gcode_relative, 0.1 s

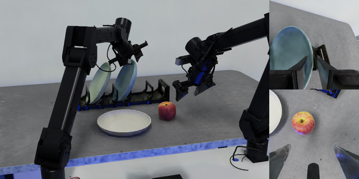R 291 -188 110, 44 20 -88, 40 -91 -1, 90. L 535 -45 186, 63 -47 -62, -19 -87 46, 20. Camera -813 271 558, 92 -22 -34, -23 -97 0

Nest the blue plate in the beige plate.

T1 G91 G1 X0.0 Y0.0 Z0.0 A0.0 B0.0 C0.0 S90.2
T2 G91 G1 X0.0 Y0.3 Z-0.3 A0.0 B0.0 C0.0 S0.0
